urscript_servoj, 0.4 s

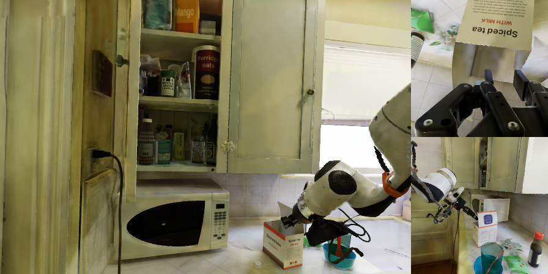R joints -59 -4 31 -134 -126 182 114, 542 -204 168, 65 -37 -67, 32 93 -20, 28. Camera 83 508 501, 84 -55 -1, -55 -84 5
servoj([-1.0321, -0.0656, 0.5451, -2.3305, -2.2050, 3.1706, 1.9889])
rq_move(169)

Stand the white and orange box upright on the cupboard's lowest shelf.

servoj([-0.9539, 0.1173, 0.5715, -2.2352, -2.3841, 3.0555, 2.0491])
rq_move(170)
